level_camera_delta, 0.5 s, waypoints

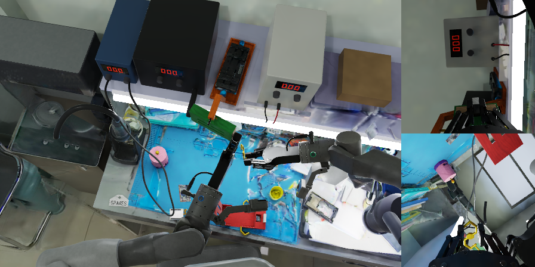R 133 903 281, -93 36 2, -23 -56 -80, 22. L 90 779 297, 45 -12 89, 6 99 10, 10. Camera 1163, 0 93 37, 100 0 0

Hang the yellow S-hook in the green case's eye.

R500500500500500500490 L500500500499501501522
